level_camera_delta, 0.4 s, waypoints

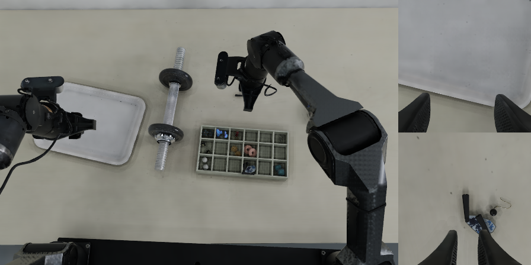R 116 797 430, -4 99 13, 15 -12 98, 17. L -301 707 284, 0 96 26, 100 0 -1, 50. Camera 855, -1 93 36, 100 1 0

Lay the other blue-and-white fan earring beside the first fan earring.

R503495508500497501499 L500500500500500500499
